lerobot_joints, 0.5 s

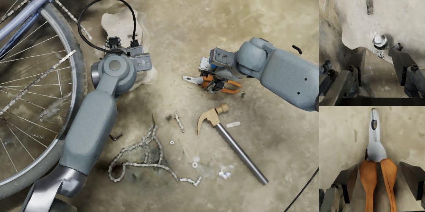R joints -10 66 -69 48 34 -17 -33, 505 -113 11, 9 32 -94, 96 -27 -1, 60. L joints 44 -76 -1 -75 69 30 49, 600 172 126, 58 9 -81, -81 -6 -59, 35. Camera 130 62 1264, 23 -1 -97, -6 -100 0
{"right_j1.pos": -9.9, "right_j2.pos": 66.0, "right_j3.pos": -68.7, "right_j4.pos": 47.7, "right_j5.pos": 34.2, "right_j6.pos": -17.3, "right_j7.pos": -33.3, "right_grip.pos": 59, "left_j1.pos": 44.3, "left_j2.pos": -75.6, "left_j3.pos": -0.6, "left_j4.pos": -74.7, "left_j5.pos": 69.0, "left_j6.pos": 29.8, "left_j7.pos": 49.1, "left_grip.pos": 34}

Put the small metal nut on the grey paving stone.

{"right_j1.pos": -9.7, "right_j2.pos": 65.9, "right_j3.pos": -68.5, "right_j4.pos": 48.1, "right_j5.pos": 34.2, "right_j6.pos": -17.4, "right_j7.pos": -33.1, "right_grip.pos": 61, "left_j1.pos": 44.3, "left_j2.pos": -75.6, "left_j3.pos": -0.7, "left_j4.pos": -74.7, "left_j5.pos": 69.0, "left_j6.pos": 29.8, "left_j7.pos": 49.1, "left_grip.pos": 35}
